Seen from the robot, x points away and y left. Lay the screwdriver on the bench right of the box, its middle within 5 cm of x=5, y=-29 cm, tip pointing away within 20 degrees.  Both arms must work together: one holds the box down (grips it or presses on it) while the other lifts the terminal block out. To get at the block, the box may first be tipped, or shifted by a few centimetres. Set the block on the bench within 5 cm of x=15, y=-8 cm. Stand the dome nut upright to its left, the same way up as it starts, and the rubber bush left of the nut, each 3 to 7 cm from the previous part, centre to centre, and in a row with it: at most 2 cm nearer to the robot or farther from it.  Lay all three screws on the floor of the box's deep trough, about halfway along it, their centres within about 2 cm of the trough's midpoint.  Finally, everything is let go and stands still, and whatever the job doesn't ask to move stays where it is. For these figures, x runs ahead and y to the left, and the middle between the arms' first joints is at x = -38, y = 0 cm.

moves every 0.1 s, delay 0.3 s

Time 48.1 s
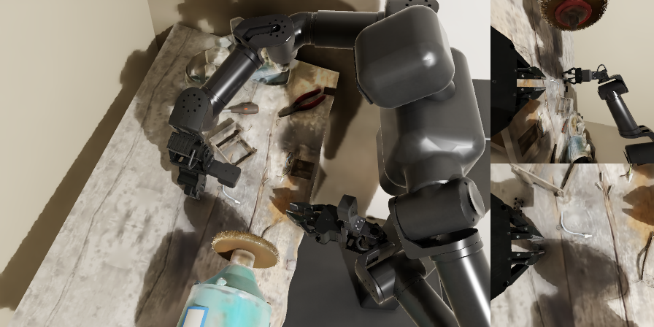C557 R467784412500600501460501408024e521696467 L527768389415521549550500587016e609728288

R528489510500511500500
R531494513500514500500
R526497511499510499500
R526497510499510500500
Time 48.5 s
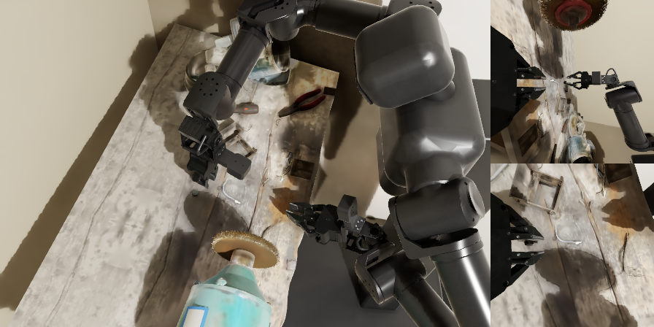C557 R475776416500600501446500416024e523690480 L527768389415521549550500587016e609728288

R529497513500514500500
R527498510500511499500
R526498510500511500500
R530498513500514500500
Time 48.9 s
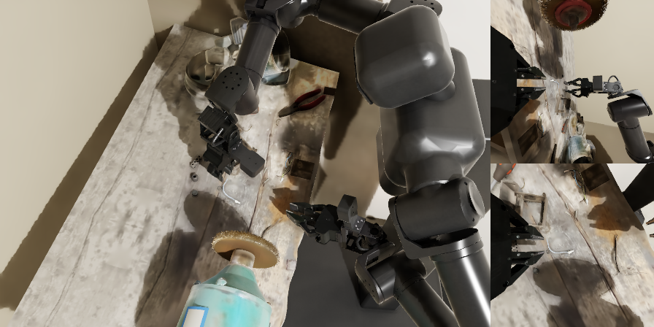C557 R486775420500600500432500427024e526689490 L527768389415521549550500587016e609728288

R528498510499511499500
R527499510499511500500
R527499511500512500500
R527499510500510499500
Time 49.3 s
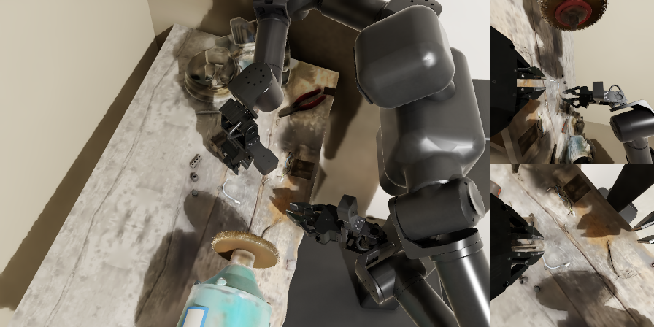C557 R498775425500600501420500440024e530689497 L527768389415521549550500587016e609728288

R515499504500505500500
R511503503500504500500
R511505504499505500500
R512506505499505499500
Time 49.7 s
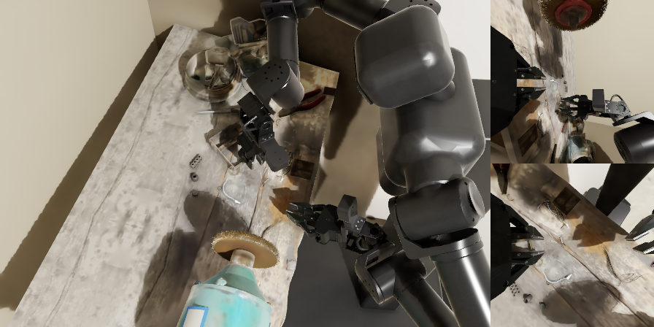C557 R507775429500600501412500453024e533691501 L527768389415521549550500587016e609728288

R509505504500505499500e501501501
R507504502500504499500e500500500
R506502502
R506503502500502500500
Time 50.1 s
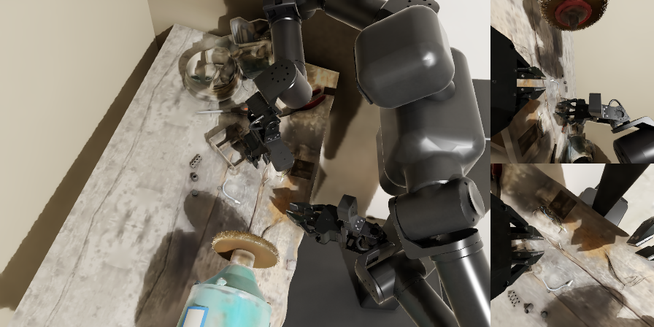C557 R511778431500600500409500459024e534694502 L527768389415521549550500587016e609728288

R506503503500503500500
R506503503500503499500
R504501502
hold
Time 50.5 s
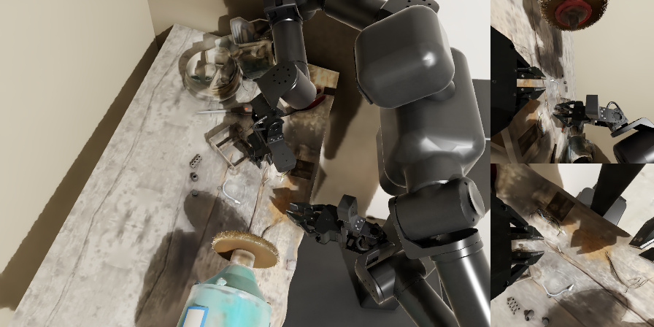C557 R513779432500600500408500461024e534694502 L527768389415521549550500587016e609728288

hold
hold
hold
R499500500500507500490
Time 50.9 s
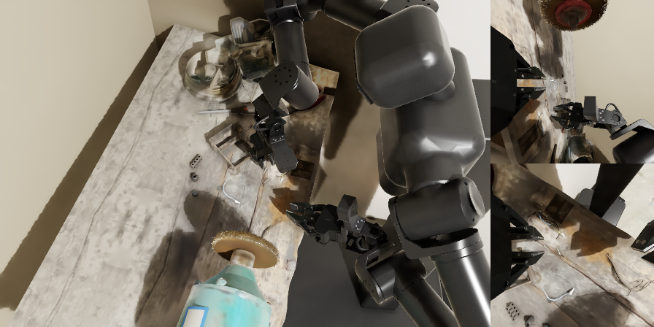C557 R515780432500600500407500464024e535696503 L527768389415521549550500587016e609728288

R499500499500512500490
R501501496499516500493
R501502496499518500500
R502502496499519500500
R501502496499519499500
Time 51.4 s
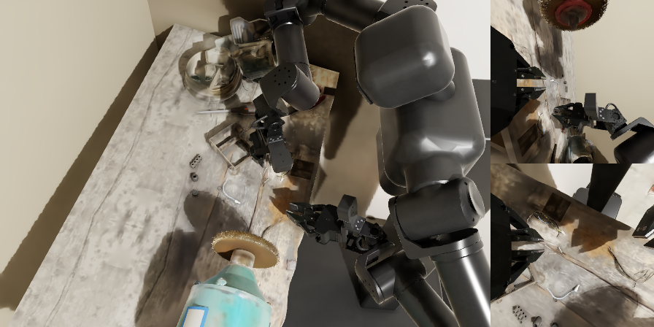C557 R514780433500600501403500475015e535699502 L527768389415521549550500587016e609728288

R497498497500522500500e485480484
R496496497500525501500e487483485
R497495496500527500500e491493487
R497495495500529500500e493493491
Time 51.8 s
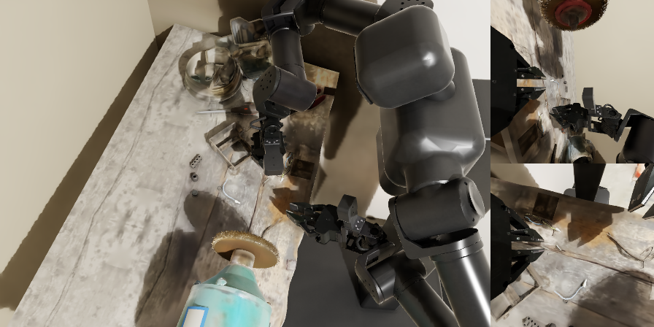C557 R515782432501600500400501497015e533703498 L527768389415521549550500587016e609728288

R497499495500524500500
R496503498500518500500
R499507499500510499500e496485499
R501508500500505499500e495480499
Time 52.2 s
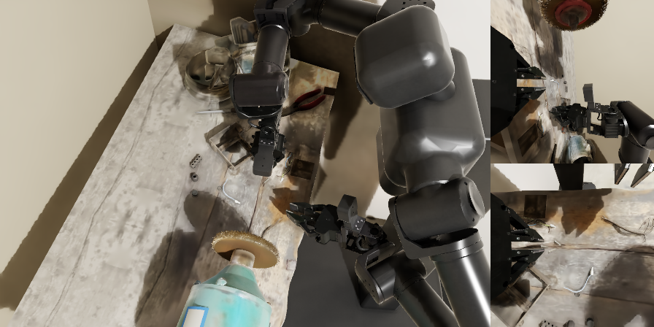C557 R515782431499600500403499523015e531700495 L527768389415521549550500587016e609728288

R498506503501503501500
R499507502501503500500
R500507501501504500500
R500505500e497492498
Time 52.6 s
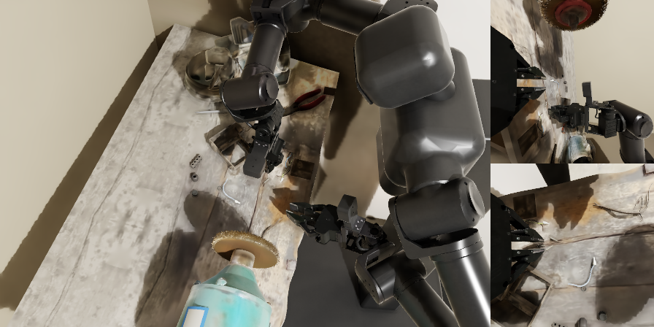C557 R514784431500600500407500537015e530696494 L527768389415521549550500587016e609728288

R501502499e498491498
hold
hold
hold
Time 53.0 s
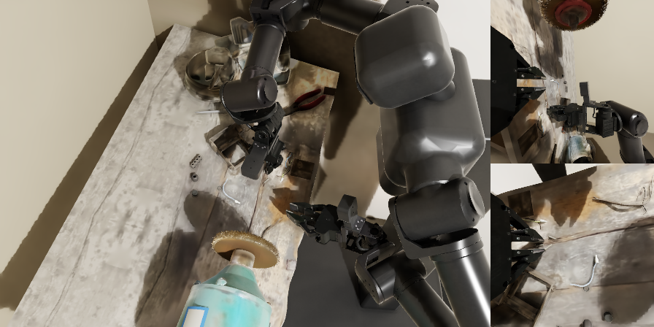C557 R514786431500600500409500540014e529695494 L527768389415521549550500587016e609728288

R500501500500500500486
R500501500500500500486
R500501500500500500493
Re499495500
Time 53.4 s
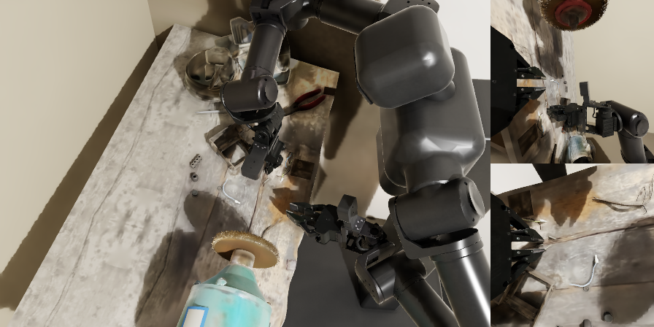C557 R514786431500600500408500540011e529694494 L527768389415521549550500587016e609728288

Re499495500
hold
hold
hold
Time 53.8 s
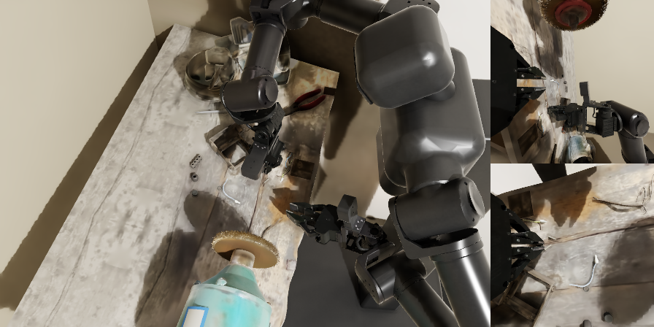C557 R514786431500600500409500540005e529693494 L527768389415521549550500587016e609728288

R499484501500498500497
R498468502
R489463507499491501497
R482469513499484501497e504470508
R481482514500482501497e505471509
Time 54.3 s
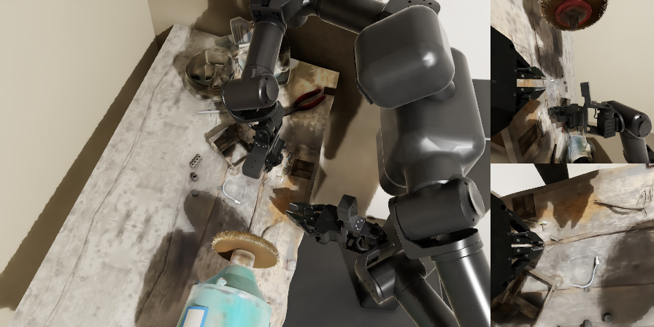C557 R515783431501600501408501539005e529691494 L527768389415521549550500587016e609728288

R480491516501481503497
R484498517500481501497
R485499518500481500497
R484499520501482501497e509472508
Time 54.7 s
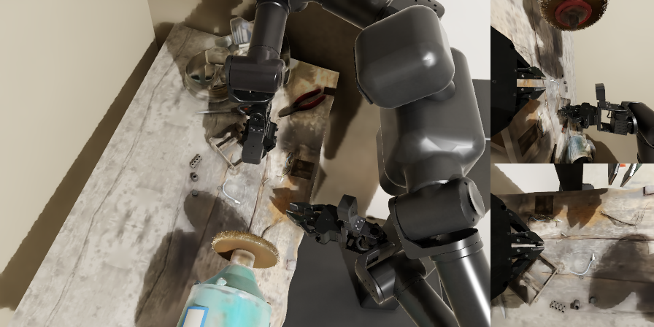C557 R509774436501600500402501518005e530681497 L527768389415521549550500587016e609728288

R484499520501482501497
R483499521501482501497
R483500521501482500497
R483500520501482500497
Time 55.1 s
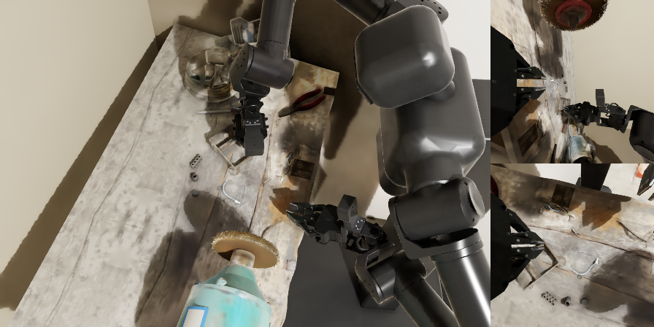C557 R503774442500600499401500490005e533673501 L527768389415521549550500587016e609728288

R482499520501482501497
R484499518500484501497
R486500516500487500497
R488500512501490500497
